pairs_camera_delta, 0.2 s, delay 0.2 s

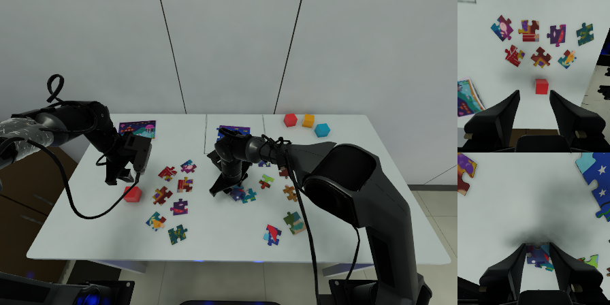R 12 117 657, 4 62 79, 74 -54 39, 43. L -284 53 575, 1 61 79, 2 79 -61, 56. Camera 617, -1 -60 -80

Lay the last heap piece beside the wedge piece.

R: position x=+59 y=+4 z=-23 rotation rx=+1.0 ry=-0.8 rz=+0.6 grip=-5 | L: position x=+0 y=+0 z=+0 rotation rx=+0.0 ry=+0.0 rz=-0.1 grip=-1
